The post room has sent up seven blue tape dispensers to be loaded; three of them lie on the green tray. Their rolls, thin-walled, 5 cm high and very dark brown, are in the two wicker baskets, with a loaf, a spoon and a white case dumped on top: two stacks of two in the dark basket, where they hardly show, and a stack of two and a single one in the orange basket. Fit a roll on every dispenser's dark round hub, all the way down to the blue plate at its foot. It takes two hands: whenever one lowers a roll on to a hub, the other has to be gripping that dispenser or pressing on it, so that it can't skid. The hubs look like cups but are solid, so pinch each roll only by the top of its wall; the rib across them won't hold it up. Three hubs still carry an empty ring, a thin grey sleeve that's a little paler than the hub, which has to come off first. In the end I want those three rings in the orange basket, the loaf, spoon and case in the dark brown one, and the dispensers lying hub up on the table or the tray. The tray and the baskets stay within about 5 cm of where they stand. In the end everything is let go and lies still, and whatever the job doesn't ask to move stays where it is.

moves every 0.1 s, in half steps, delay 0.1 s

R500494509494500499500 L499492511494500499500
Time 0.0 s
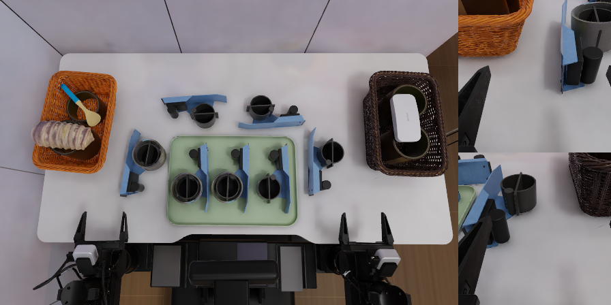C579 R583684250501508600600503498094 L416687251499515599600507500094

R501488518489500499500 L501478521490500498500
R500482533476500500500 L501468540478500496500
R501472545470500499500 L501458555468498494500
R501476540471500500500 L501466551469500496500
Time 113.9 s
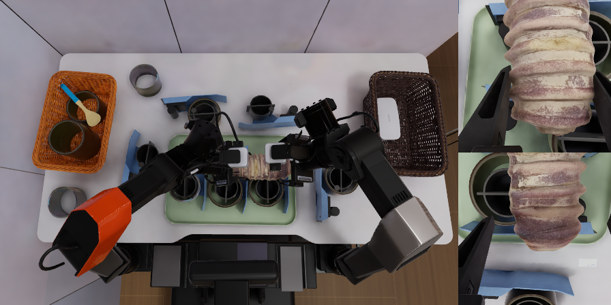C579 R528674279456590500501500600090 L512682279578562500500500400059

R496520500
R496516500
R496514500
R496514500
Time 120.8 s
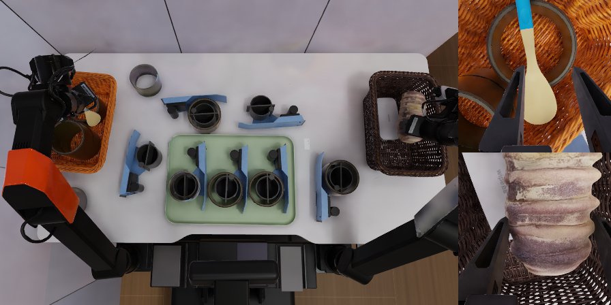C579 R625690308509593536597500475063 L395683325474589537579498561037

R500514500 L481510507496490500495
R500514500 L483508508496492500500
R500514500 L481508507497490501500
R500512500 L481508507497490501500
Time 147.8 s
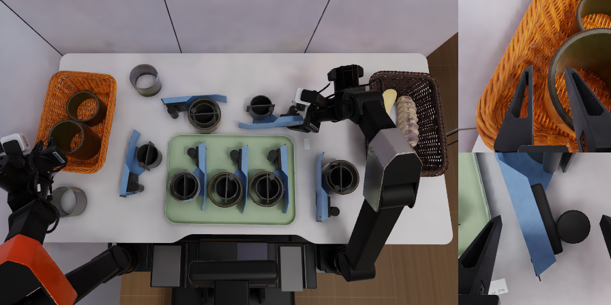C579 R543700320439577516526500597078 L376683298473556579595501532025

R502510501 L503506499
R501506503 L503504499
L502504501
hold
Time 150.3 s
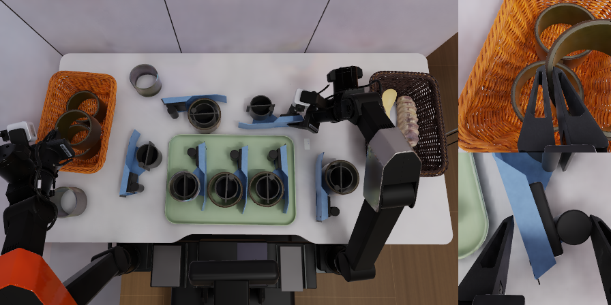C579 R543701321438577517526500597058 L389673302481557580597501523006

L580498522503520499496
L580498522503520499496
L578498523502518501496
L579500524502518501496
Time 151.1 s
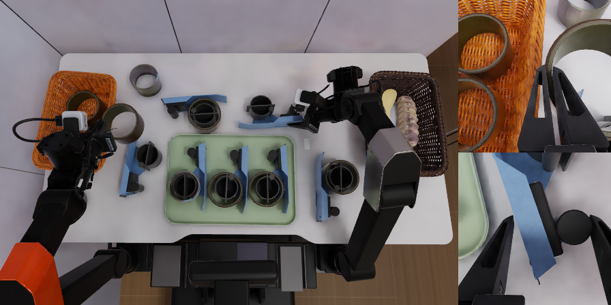C579 R543701321438577517526500597058 L417675309499557582600501501006

L580502526501518498496
L580504526501518498496
L579504525503518499496
L579504525500518500496
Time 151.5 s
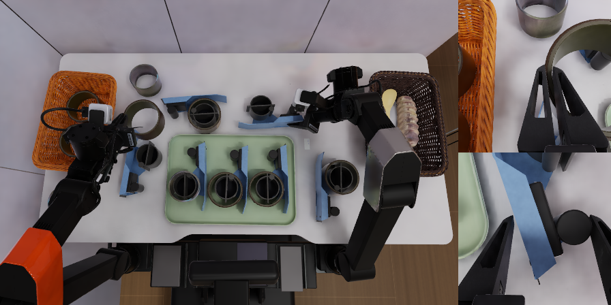C579 R543701321438577517526500597058 L431676313508557582599501489006

L579506524500518500496
L579506524500518500496
L579508524498516499496
L579506525501516498496
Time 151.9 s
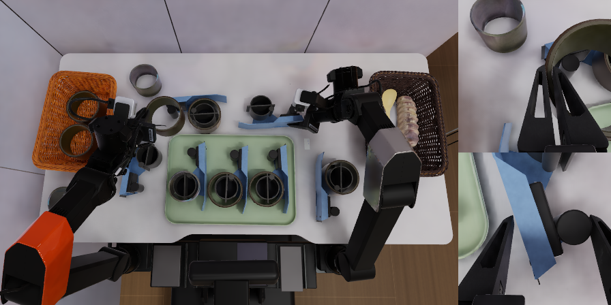C579 R543701321438577517526500597058 L445676317517557580598501478006

L579508524500518500496
L579512524500518500496
L581508524500516500496
L579510524498516499496
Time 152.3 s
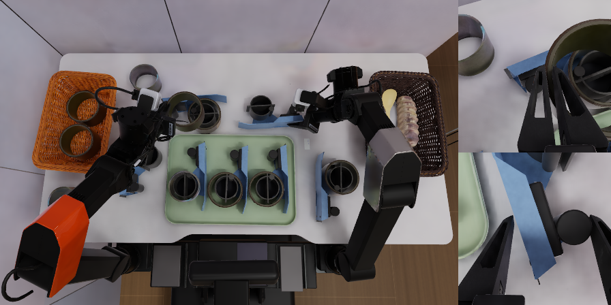C579 R543701321438577517526500597058 L459677321526556578595501468006

L580510522498518499496
L580512522499518502496
L580512522499518502496
L580512522498518499496
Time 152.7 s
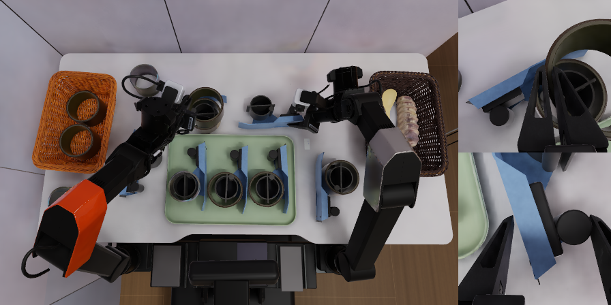C579 R543701321438577517526500597058 L473677326534556575591501458006

L579514524498516499496
L579514524499516502496
L580516522499518502496
L581516520497518501496
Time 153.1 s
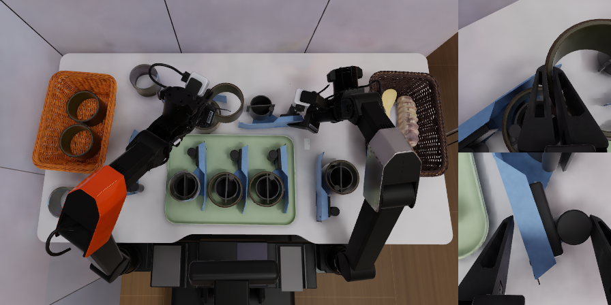C579 R543701321438577517526500597058 L488678330542556571586501448006

L578516521497516501496
L572514520500514500496
L567516518500514500496
L556516513497512501496
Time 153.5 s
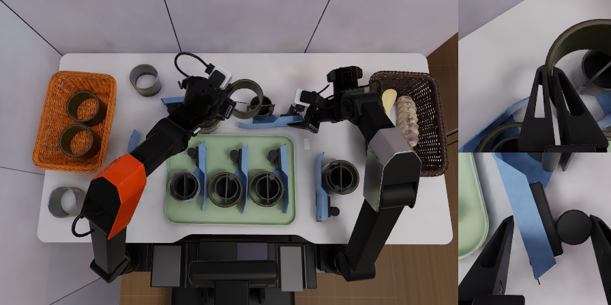C579 R543701321438577517526500597058 L501678334549556567580501440006

L550512512497510501496
L540510510500508500496
L535508510500508500496
L528510506500506500496
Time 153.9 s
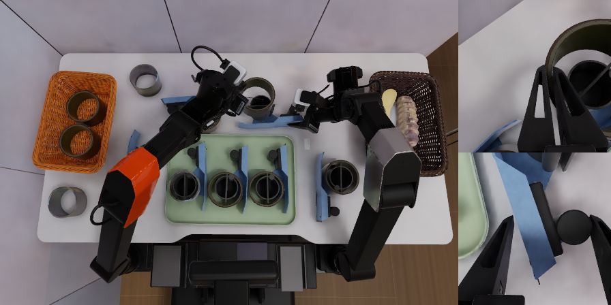C579 R543701321438577517526500597058 L509680336553557563576501435006

L524506505500506500496
L519510502
L516510503
L511514501
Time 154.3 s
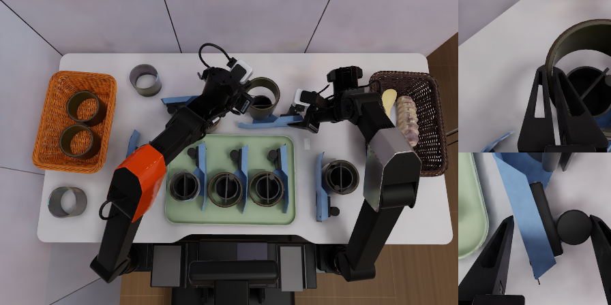C579 R543701321438577517526500597058 L512681337555557561574501433006

L509514500
L506510501
L504510500
L503506499
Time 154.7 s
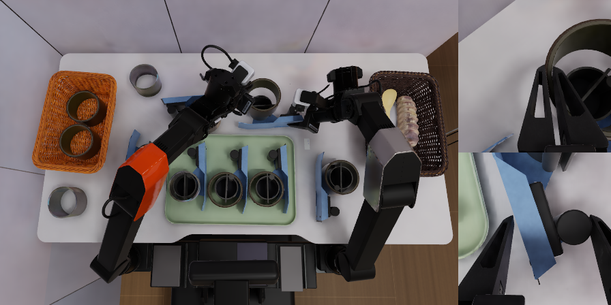C579 R543701321438577517526500597058 L513683337555557561574501433006

hold
L504496500
L504494500
L504494500
L503498499
hold
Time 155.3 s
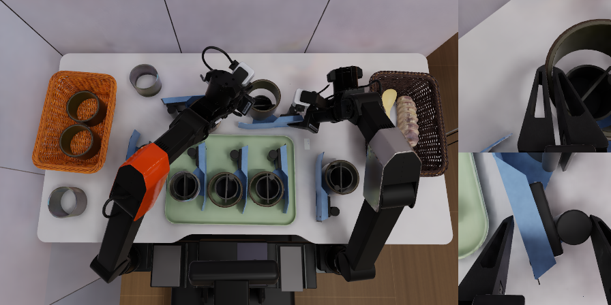C579 R543701321438577517526500597058 L513684337555557561574501433006

hold
hold
L500510496
L498524490
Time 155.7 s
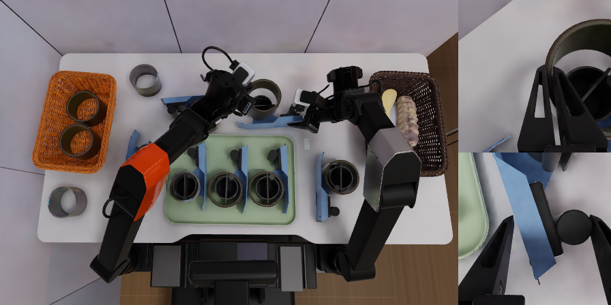C579 R543701321438577517526500597058 L514684337555556561574501433006

L498536490
L498534495
L498528499
L498528499
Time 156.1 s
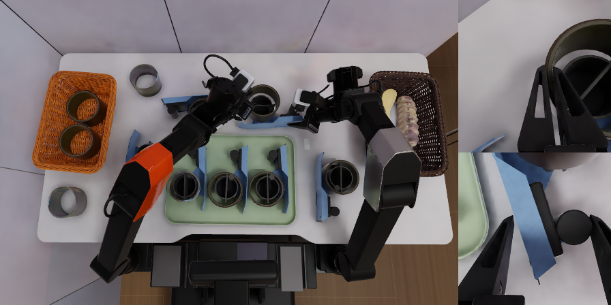C579 R543701321438577517526500597058 L514691336555557561574501432006

L498524499
L497522501
L497520501
L497522501
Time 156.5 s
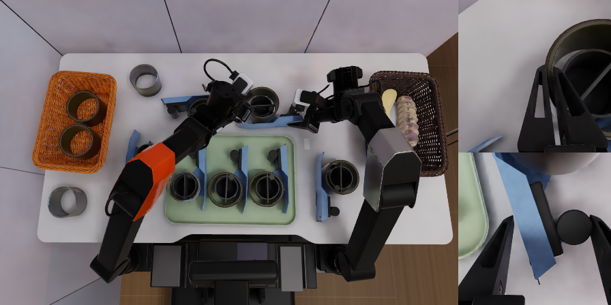C579 R543701321438577517526500597058 L514694336556556561574501432006

L497520501
L497520501
L497518501
L499516502
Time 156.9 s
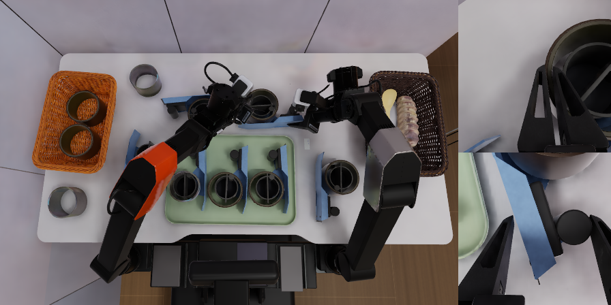C579 R543701321438577517526500597058 L514697336556556561574501432006

L499512502500500500514
L497508501500500500508
L497504501
L498506499
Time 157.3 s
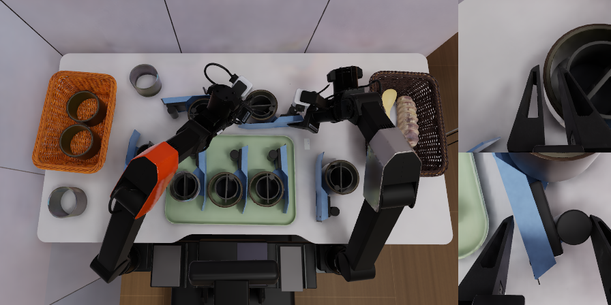C579 R543701321438577517526500597058 L514698336556555562574501433014

L498506499
L498506499
L498504499
L498504499
L498504499
L498504499
L498504499
hold
R500500500500500500515
R500500500500500500515
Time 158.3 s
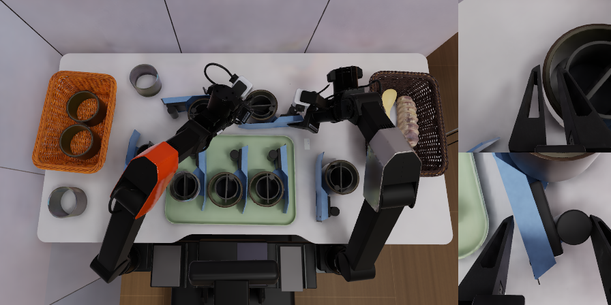C579 R543701321438577517526500597058 L514698336556555562574501432013

R500500500500500500512
hold
hold
hold
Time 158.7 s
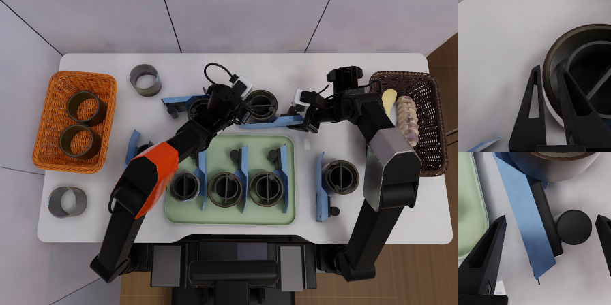C579 R543701321438577517526500597071 L514698336556555562574501432013

hold
R500486500 L500488500
R500472500 L500474500
R500452500 L502446501
R500436500 L504424502
R481440493 L485416504504496495500
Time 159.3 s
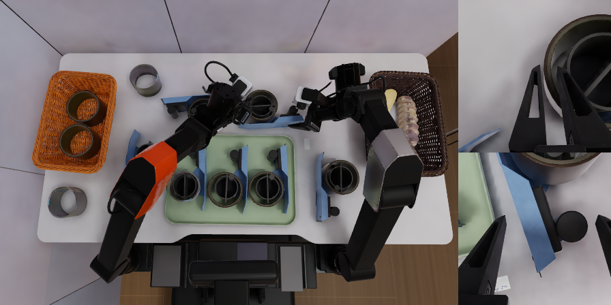C579 R543696320439577516526501597071 L512698335554560559574500432013

R463450485505500503500 L465420504504492495500
R442474473505500503500 L442442502502486496500
R436490468505500503500 L428456504499484497500
R431496464505498504500 L420466502498482499500
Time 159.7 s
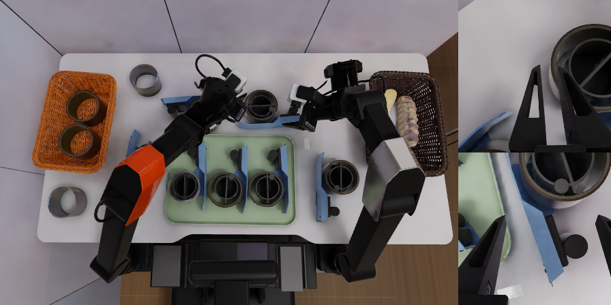C579 R535689318437576519527499596071 L506690334551561560576499436013

R431496464505498504500 L420468502499482497500
R433498464505498503495 L422468501499484497500
R433498464505498503495 L421468503501482498500
R433498464505498504495 L421466503501482498500
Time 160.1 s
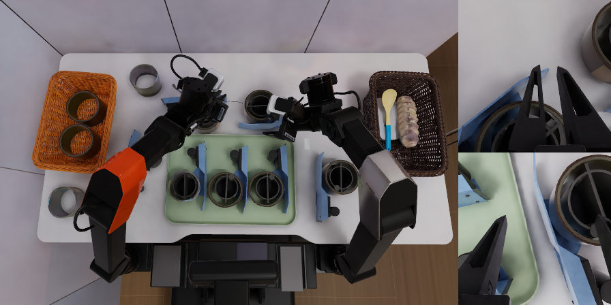C579 R522689311436574520527497596068 L492689333544565562583497444013

R431498464505498504500 L420468501498484499500
R431498464505498504500 L420470502498482499500
R433498464 L420470502501482498500
R432500466505500503500 L422472501500482500500
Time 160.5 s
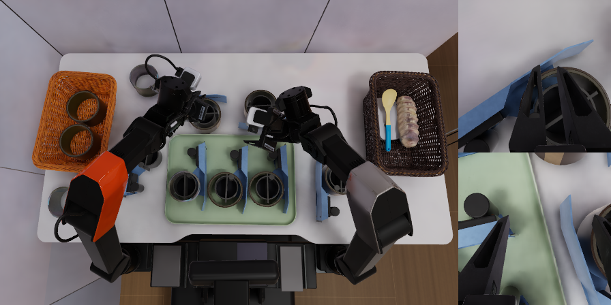C579 R508689305434571522527495596065 L477688332537569562588496453013

R432500466505500504500 L420474501500482500500
R431500464505498504495 L422472501500484500500
R432500466505498504495 L419474500498482499500
R432502466 L420474502498482499500
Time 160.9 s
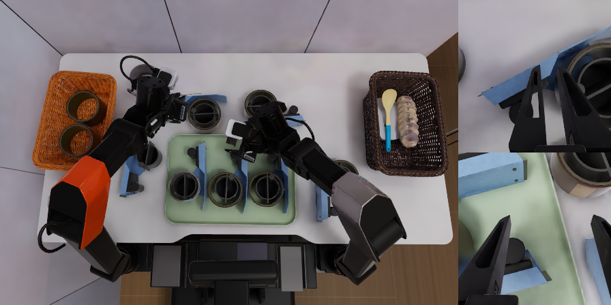C579 R495688299432569525527493596062 L463688331529573562593495463013

R432504466503498503500 L420476501500482500500
R432506466503500503500 L420476501500484500505
R430506465503500503500 L420478501499484502505
R430504465504498502495 L420476502499482502500
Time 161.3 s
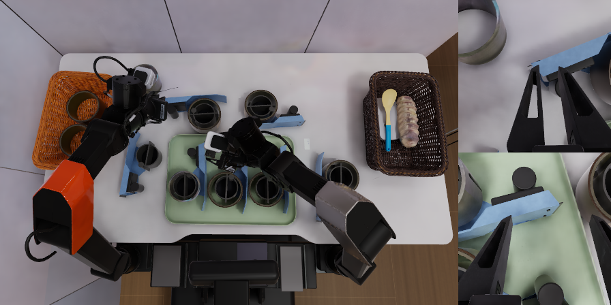C579 R483688293430566527528491596061 L448688330522576561596494473016

R428504469505498504495 L421478503499482502500
R428504469505498504495 L420478502499484502500
R429506467503500503500 L420476502499484502500
R429506467503500503500 L419476504499482502500
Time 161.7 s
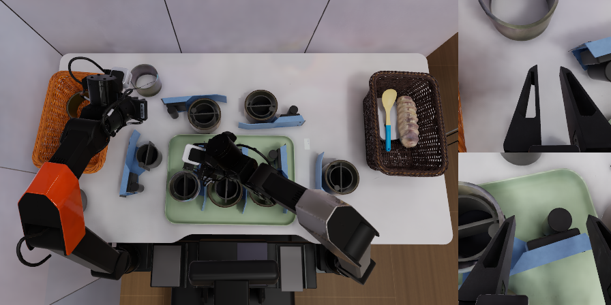C579 R470689287429564528528489595055 L434688328514580558598494484017

R427504466505498504500 L421478505501482503500
R429504467 L421480505501484503500
R429506467503498503500 L420482502499484502500
R429508467503500503495 L417482503499482502500
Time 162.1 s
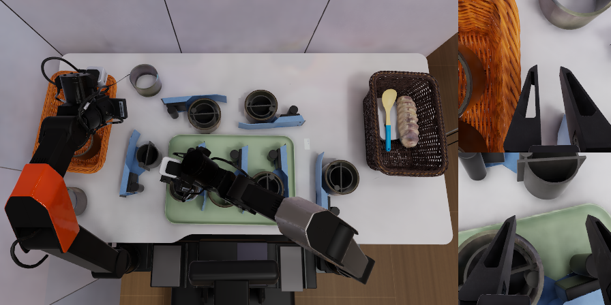C579 R456688281427561530528487595054 L419687327507583556600495494017

R429510467504500502495 L419484504498482504500
R436510468 L420488502497484503500
R442510473501498503500 L419490504497484503500
R453508478 L417490503498482504500
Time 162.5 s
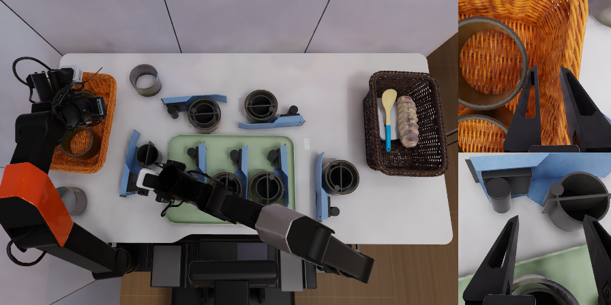C579 R444688275425558531528485595050 L405685326501585552600496505017

R460508481502500501500 L419492504497484505500
R468508483 L426492503496486505500
R472508485 L432492504498486504500
R478508490 L443494504498488504500
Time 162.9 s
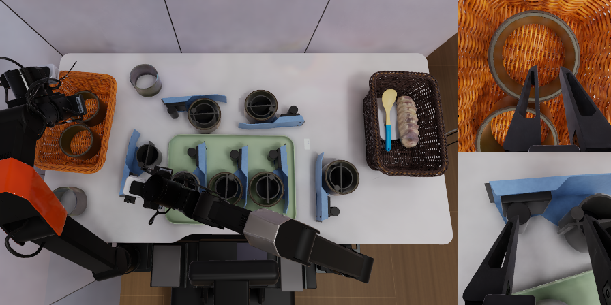C579 R436688271424557532528485595050 L392685325495587548599498514017

R480506491500502500500 L450492503498490504500
R483506490 L457492507501492503505
R484506488500500500500 L462492506501492503505
R486504491 L469494505501494503500
